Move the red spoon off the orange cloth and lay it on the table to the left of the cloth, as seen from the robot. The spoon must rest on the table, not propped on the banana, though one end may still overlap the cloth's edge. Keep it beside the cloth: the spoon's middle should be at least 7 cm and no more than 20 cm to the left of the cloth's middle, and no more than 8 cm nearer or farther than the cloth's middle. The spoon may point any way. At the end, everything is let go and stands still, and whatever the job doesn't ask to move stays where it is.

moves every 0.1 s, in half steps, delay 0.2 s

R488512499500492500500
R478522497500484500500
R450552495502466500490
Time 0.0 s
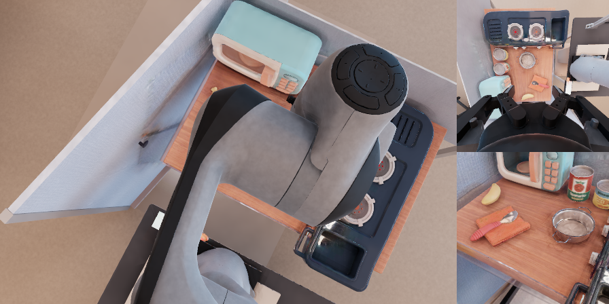C583 R529671278498600498451497413085e475585174

R428580490502450500490
R407608485502434500486
R397622483504426501492
R396632481504422501487
R400636481506422501492
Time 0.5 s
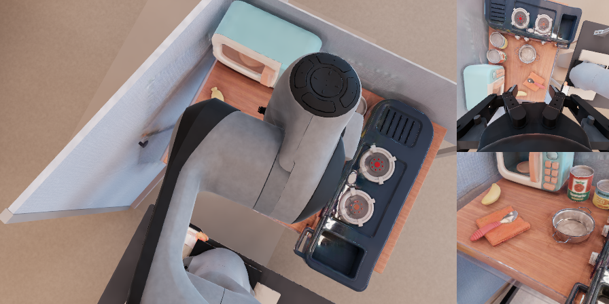C583 R518683277499600497479497402067e478585172

R408638481506422501488
R416640483504422501493
R430640490495426503489
R454602494493448503493
R476568497493470503500e432478591
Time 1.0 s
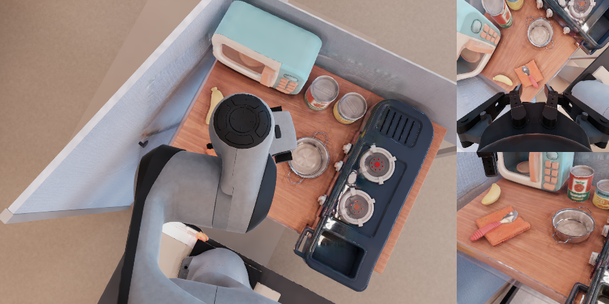C583 R501706275501600500528500404049e483584174

R490536498502486502500e346510557
R486554499504472501500e280536567
R488576499506460499495e313528593
R487604495505448497495e384508632
R490616492503444497500e455492656
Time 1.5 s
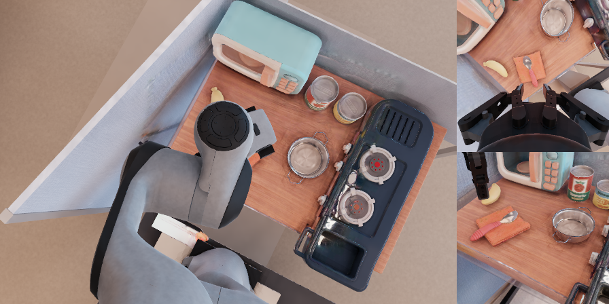C583 R495715275498600498542499409043e476581187

R492620488500446498500e524476676
R490598488498458502500
R485570493496474507500
R486544497498486510500
R489526502498492508500
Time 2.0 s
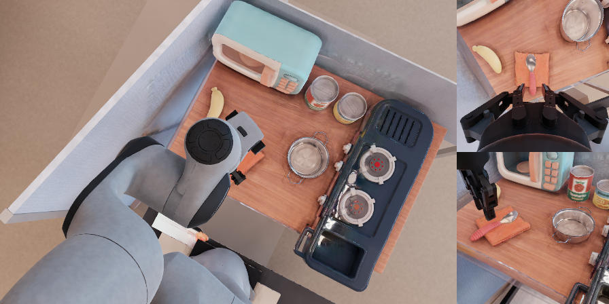C583 R495731274503600500565498424040e467580205

R493514505499494506500
R495508505
R497506503
R500506502
R500506502
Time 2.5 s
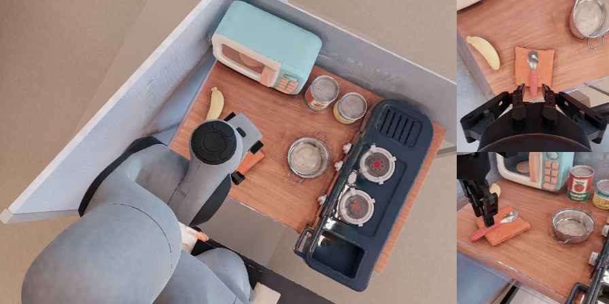C583 R494733274501600500567499426040e472579211

R500504500
hold
hold
hold
hold
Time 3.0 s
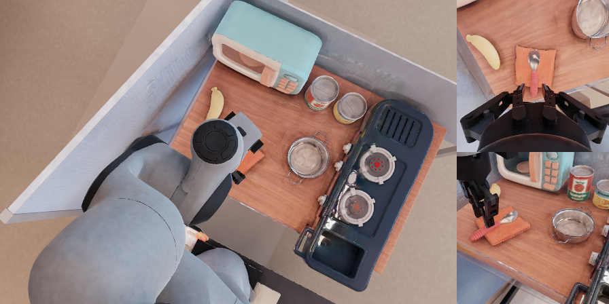C583 R494733274500600500568500427040e473579213

hold
R502510498
R503518497500498498500
R501520494
R498526489
R496526489
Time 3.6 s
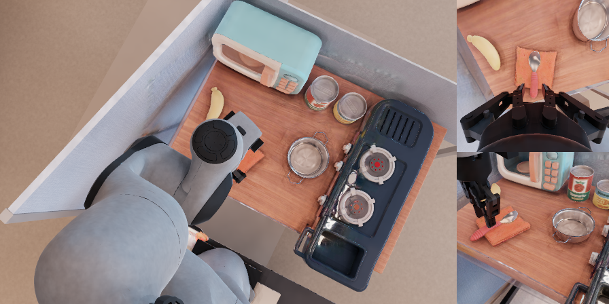C583 R495734275501600500570500428040e475579216

R496522491
R495520493
R495520493
R495518493
R497516493
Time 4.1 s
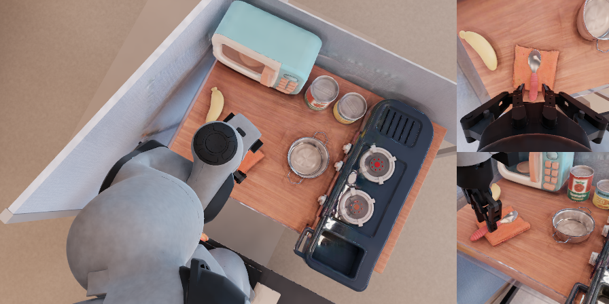C583 R495738274501600500570499429040e481579222

R497512493500506502500
R498508491500506502500
R498506491
R498504489
R500504490
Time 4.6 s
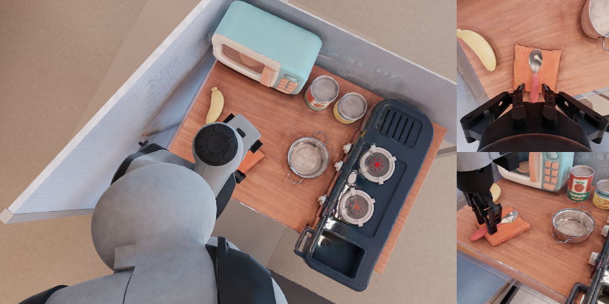C583 R494740275500600501570501428040e484579226

R501504488
R503504488
R503504488
R503504488498502500460
R502504490498502500460
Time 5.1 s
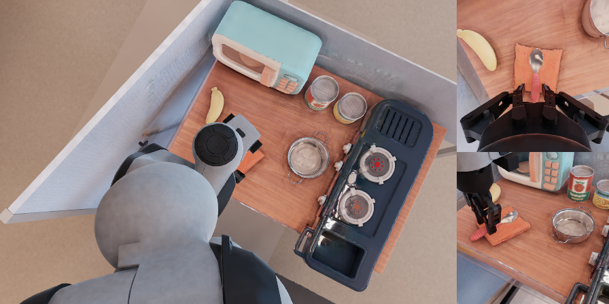C583 R494740275500600501569501428040e485579226

R501502494498500500464
R503500497498500500473
R502500498498500500480
R502500498498498498480
R500500498498498498480
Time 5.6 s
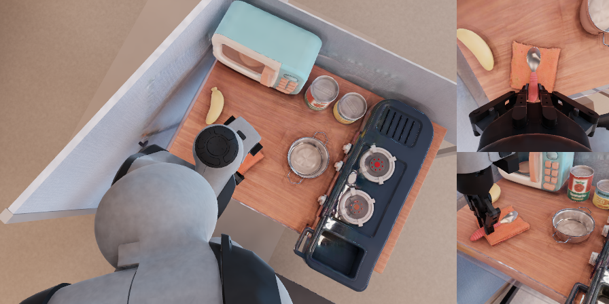C583 R494740274500600500568501427020e484579226

Re498500502
Re500500502
Re504500501
Re506500501
Re508500502
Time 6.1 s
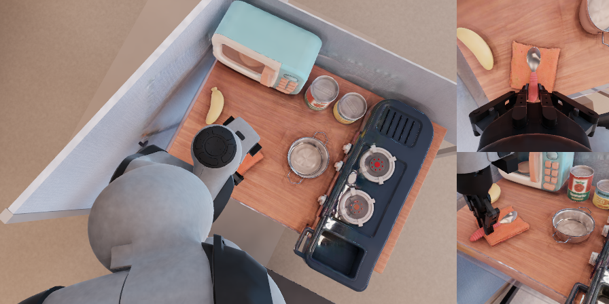C583 R494740273501600500568500427020e483580226

Re508500502
Re510500502
hold
R497472503
R494444507
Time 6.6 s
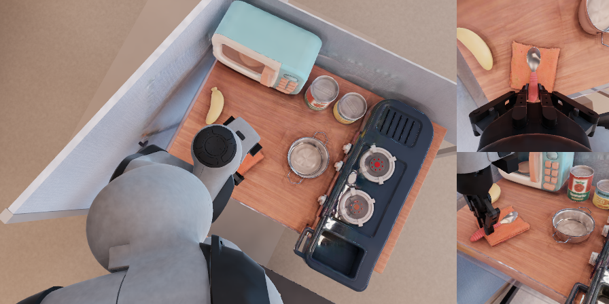C583 R494740273501600499568499427020e480580224

R471432520502506500490e322524351
R444420539504512499490e312534333
R418422564511516498490e337536349
R403434576513518495490e373536379
R432458554510514494490
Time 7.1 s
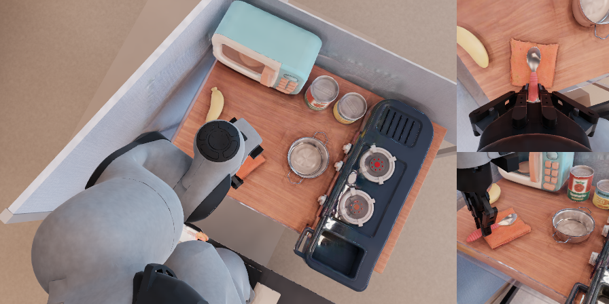C583 R490735273497600496564498423020e469581217

R452494532503518495490
R467518519500520498490
R465530517498522500490
R472526516500518502490e505498548
R478528516501512504490e514496556
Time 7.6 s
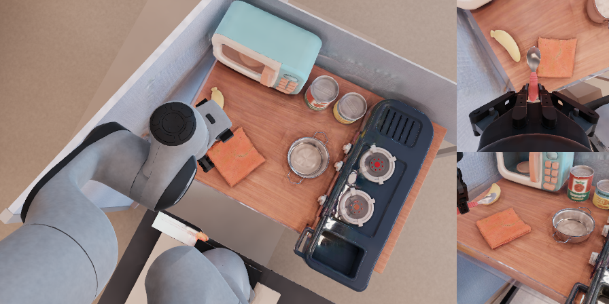C583 R478732281502600499558498418020e455585207

R485530513503510505490
R490532510503508503490
R490528508503506503490
R490524508503502505490
R490522510
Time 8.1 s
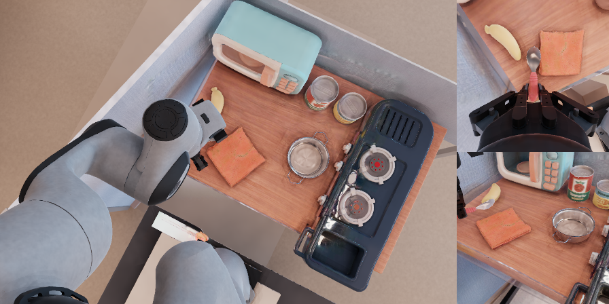C583 R476737282502600498554497416020e454586214

R492520510
R492518510
R493512511e499504522
R495506511e501502513
R498502510
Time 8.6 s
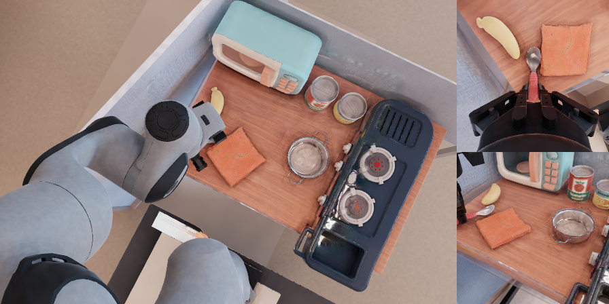C583 R475740282500600498554498416020e453587218

R498502508
R500502508
R501500506
R501500504
hold
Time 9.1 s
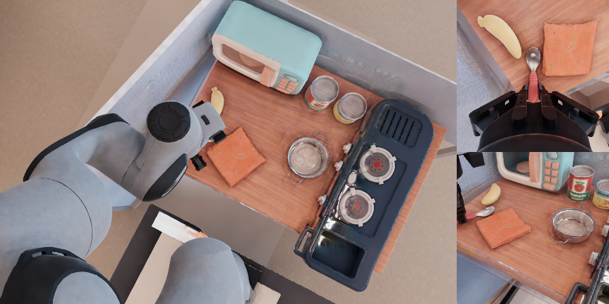C583 R475741283500600499554499416020e453588220

hold
hold
hold
hold
hold
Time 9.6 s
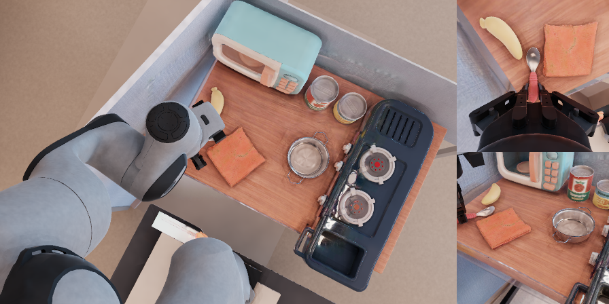C583 R475741283500600500554500416020e453588220

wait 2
R498500500500500500514
R498500500500500500513
R498476500500500500513
R498454500500500500506
R497418497
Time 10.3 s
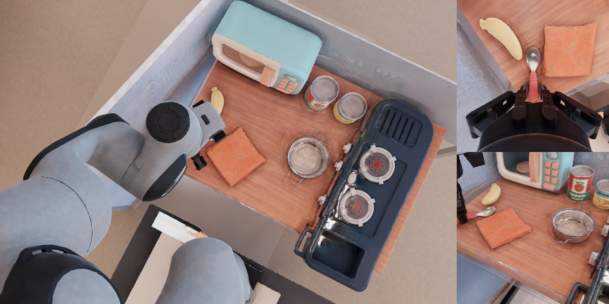C583 R475740284501600500555500416033e454587217

R491394486
R493390478494504501500e462526321
R498386481e443546317
R505412489500502492500
R510440492503502488500
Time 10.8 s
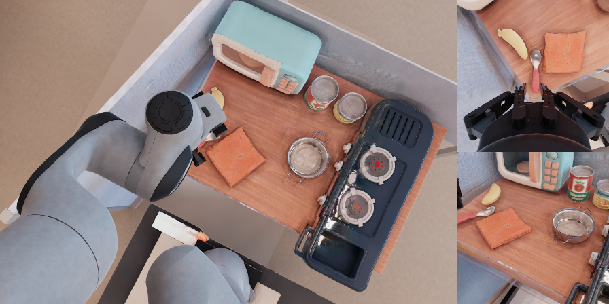C583 R474724285495600499555502416033e455586202

R513468489500502490500
R512486484497504493500
R510492484495504495500
R505494485495504497500
R503494488
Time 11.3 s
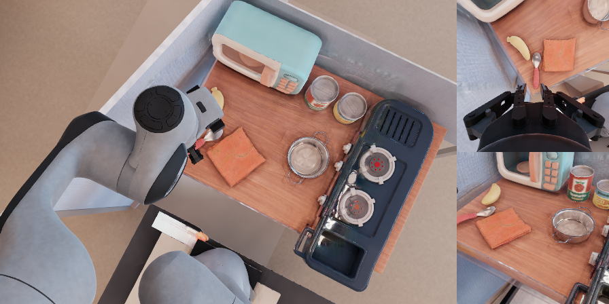C583 R475719284499600501555501416033e450590190

R501494494
R501496496
hold
hold
hold
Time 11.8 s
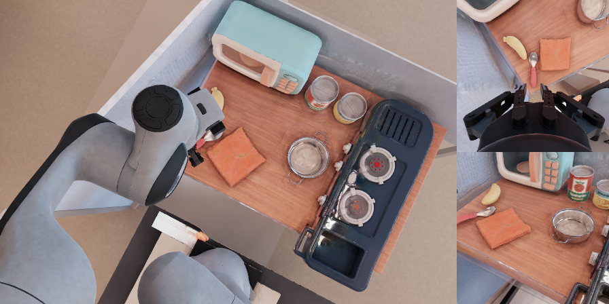C583 R475718283500600500554500416033e450590189

hold
hold
hold
hold
hold
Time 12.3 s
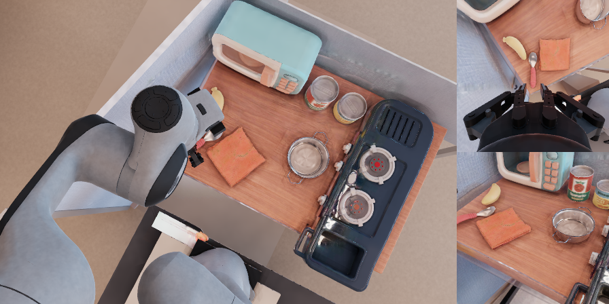C583 R475718283500600500554500416033e450590188

hold
hold
hold
hold
hold
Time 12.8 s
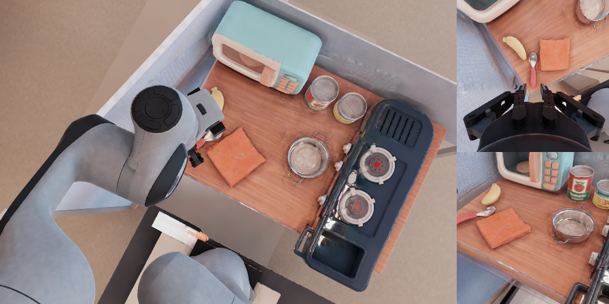C583 R475718283500600500554500416033e450590188

hold
hold
hold
hold
hold
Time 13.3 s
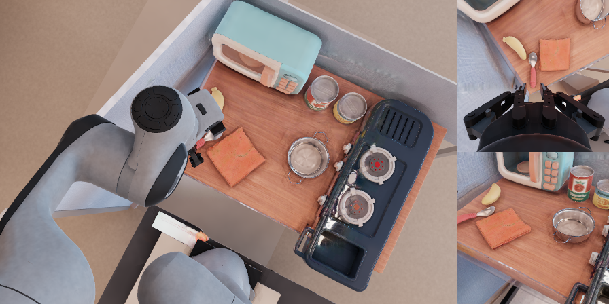C583 R475718283500600500554500416033e450590188

done
